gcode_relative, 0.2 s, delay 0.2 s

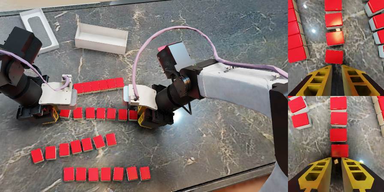R 298 -119 14, 0 46 -89, 100 -5 -2, 17. L 314 102 15, -4 -46 -89, -100 6 1, 17. Camera 3 15 693, 45 -18 -87, -9 -98 16

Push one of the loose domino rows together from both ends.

T1 G91 G1 X0.8 Y6.3 Z-0.8 A0.0 B0.0 C0.0 S16.7
T2 G91 G1 X0.1 Y-3.7 Z-0.4 A0.0 B0.0 C0.0 S16.5
